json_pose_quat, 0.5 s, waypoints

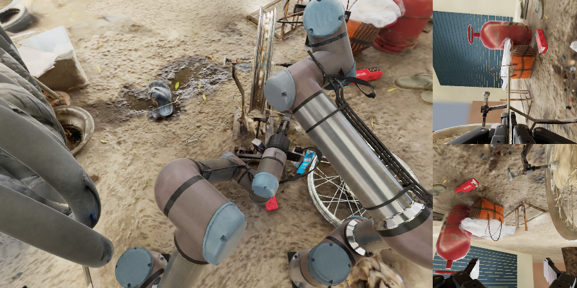R 630 -271 652, 83 -33 -46, 35 94 -5, 87. L 479 -220 338, 92 -38 -5, -6 -2 -100, 5. Camera -106 49 1092, 53 -1 -85, -1 -100 0
{"right": {"position": [0.630, -0.271, 0.652], "rotation": [0.508, 0.140, 0.842, -0.112], "gripper": 0.087}, "left": {"position": [0.479, -0.220, 0.338], "rotation": [0.371, -0.414, 0.593, -0.583], "gripper": 0.005}}

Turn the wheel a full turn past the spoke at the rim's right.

{"right": {"position": [0.602, -0.324, 0.661], "rotation": [0.504, 0.171, 0.836, -0.131]}, "left": {"position": [0.479, -0.220, 0.339], "rotation": [0.372, -0.414, 0.592, -0.583], "gripper": 0.000}}
